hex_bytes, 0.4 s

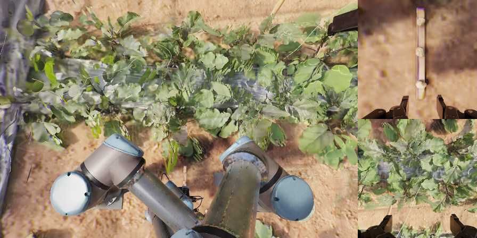R 366 337 288, 2 88 48, -100 2 0, 88. L 31 1340 -197, 0 100 0, 100 0 -3, 44. Camera 1470, -1 97 25, 100 1 0

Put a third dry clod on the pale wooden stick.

done
